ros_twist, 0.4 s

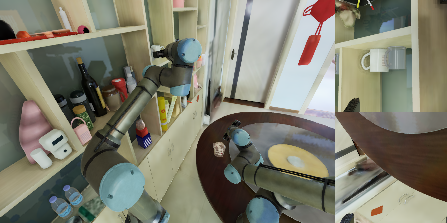R 471 -237 302, 84 -4 -53, -43 54 -73, 87. L 431 159 828, 87 46 -17, -47 89 0, 87. Camera -338 -2 977, 82 19 -55, 17 -98 -9

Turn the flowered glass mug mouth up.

right_twist: {linear: {x: 0.017, y: 0.056, z: -0.142}, angular: {x: -0.75, y: 0.19, z: 0.27}}
right_gripper: {position: 0.087}
left_twist: {linear: {x: 0.000, y: 0.000, z: 0.000}, angular: {x: 0.00, y: 0.00, z: 0.00}}
left_gripper: {position: 0.088}
